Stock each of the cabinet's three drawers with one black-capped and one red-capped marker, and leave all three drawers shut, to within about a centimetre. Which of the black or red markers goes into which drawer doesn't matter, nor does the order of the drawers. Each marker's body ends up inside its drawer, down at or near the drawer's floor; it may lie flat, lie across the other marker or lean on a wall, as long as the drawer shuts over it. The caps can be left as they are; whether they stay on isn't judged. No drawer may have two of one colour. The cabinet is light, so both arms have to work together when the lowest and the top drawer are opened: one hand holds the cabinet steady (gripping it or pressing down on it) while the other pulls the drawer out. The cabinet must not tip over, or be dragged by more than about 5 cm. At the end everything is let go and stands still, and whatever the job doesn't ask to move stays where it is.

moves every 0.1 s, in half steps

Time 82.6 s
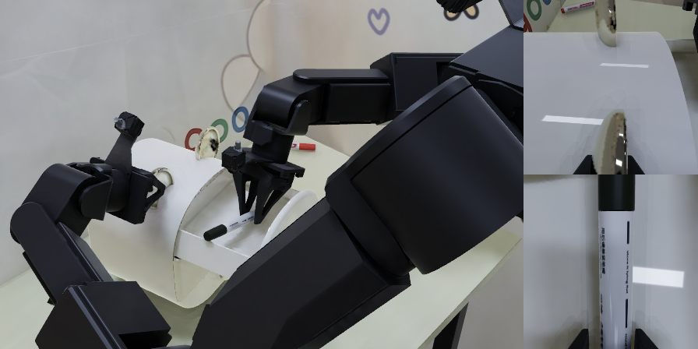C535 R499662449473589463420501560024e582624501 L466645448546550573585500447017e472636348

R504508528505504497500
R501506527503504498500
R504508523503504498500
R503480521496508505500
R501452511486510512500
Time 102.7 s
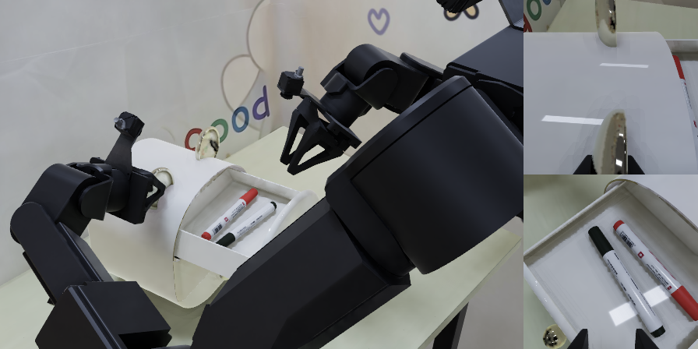C535 R513637448436573476466501594025e604636497 L466645448546550573585500447017e472636348

R504500500
hold
hold
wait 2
R513510486499514507505
R523518471499528514505
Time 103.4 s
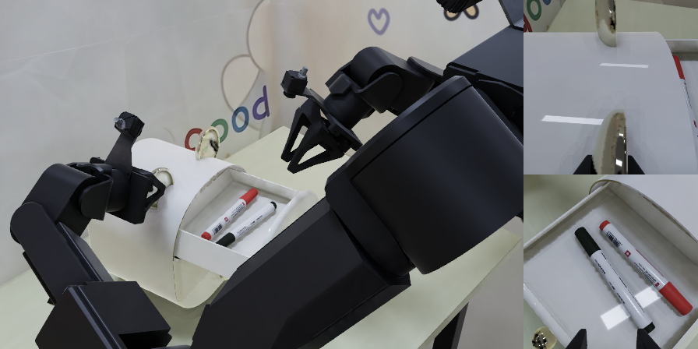C535 R514638450431571484474497597027e607638494 L466645448546550573585500447017e472636348

R538528445493526516508
R530518440493526520506e531564428
R525514442493528520508e526564419
R525518442495526519505
R521524447492526518506
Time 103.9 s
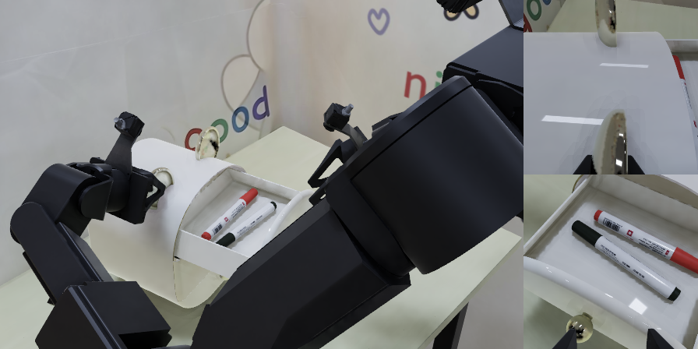C535 R522644441418557506504495600038e617653475 L466645448546550573585500447017e472636348

R518526451491528517500
R510528465495532516505
R505538463496530514500
R495546475500532512500
R489548481500532512500
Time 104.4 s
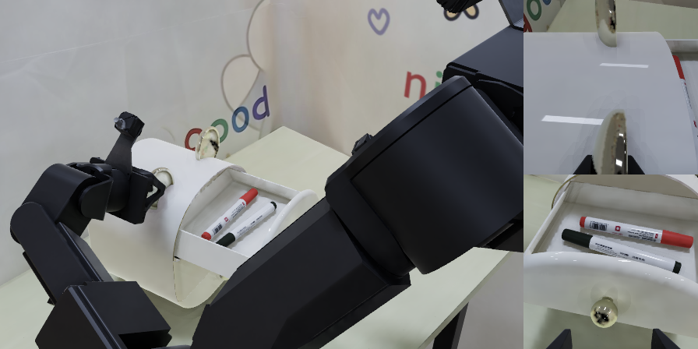C535 R525648435414541531533499594042e626662451 L466645448546550573585500447017e472636348

R477550488501532511500
R471552493503532510500
R458540503502520503500e469514440
R450530512501508497500e458510473
R443512537500508500500
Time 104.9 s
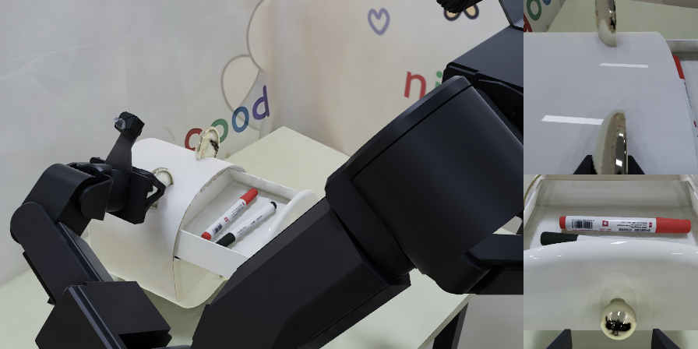C535 R518657435418536545549501587042e622666437 L466645448546550573585500447017e472636348

R430500543
R423494547
R422494546
R440496536
R440496536
